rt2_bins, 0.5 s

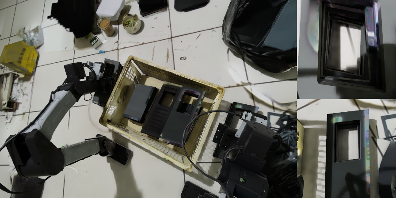R 271 -231 139, 48 0 -88, 1 -100 0, 97. L 282 368 73, 46 8 -89, 23 -97 3, 84. Camera 198 -131 756, 11 36 -93, 39 -87 -29

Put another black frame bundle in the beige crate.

0 128 128 128 128 128 128 0 125 123 195 129 130 127 142
